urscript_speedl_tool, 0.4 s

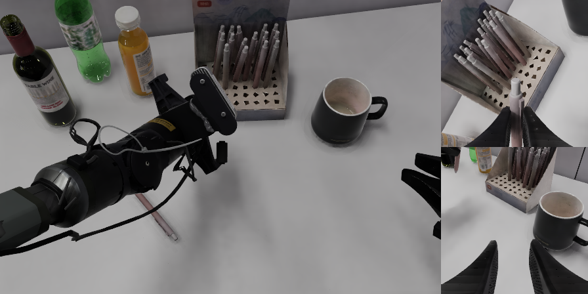R 264 528 268, -66 36 66, 70 1 71, 25. L -19 540 375, 38 56 73, 52 52 -67, 10. Camera 697, 0 87 50, 100 0 0

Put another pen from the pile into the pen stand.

speedl(in_tool([0.000, 0.000, 0.000, 0.00, 0.00, 0.00]), a=5) # right
rq_move(191) # right
speedl(in_tool([0.053, -0.062, 0.105, 0.83, 0.19, -1.27]), a=5) # left
rq_move(255) # left
